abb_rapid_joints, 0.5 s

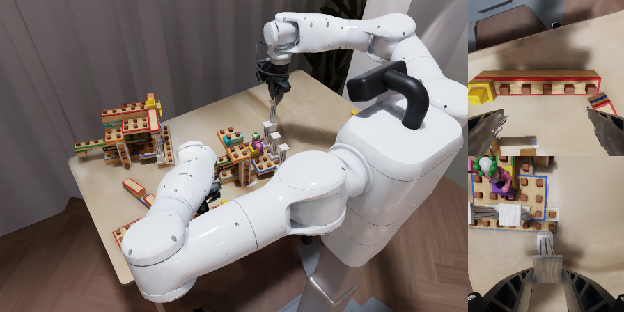R joints 10 -58 -14 -72 18 47 81, 507 -165 212, -1 1 -100, 98 -18 -1, 28. L joints 15 -7 8 -123 65 -48 -40, 347 270 111, 25 -7 -96, 28 96 0, 86. Camera -238 542 957, 57 -40 -71, -58 -82 0
T_ROB_R: MoveAbsJ [9.7,-57.7,-14.4,-71.9,17.6,47.3,81.1], vmax, fine, tool0;
T_ROB_R: g_MoveTo 27.6;
T_ROB_L: MoveAbsJ [14.8,-7.4,7.9,-123.0,64.6,-48.3,-39.6], vmax, fine, tool0;
T_ROB_L: g_MoveTo 85.8;

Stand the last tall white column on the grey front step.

T_ROB_R: MoveAbsJ [10.2,-66.7,-18.7,-63.3,24.5,48.4,77.1], vmax, fine, tool0;
T_ROB_R: g_MoveTo 0.0;
T_ROB_L: MoveAbsJ [9.0,-7.5,14.0,-123.0,64.5,-47.6,-39.1], vmax, fine, tool0;
T_ROB_L: g_MoveTo 86.5;
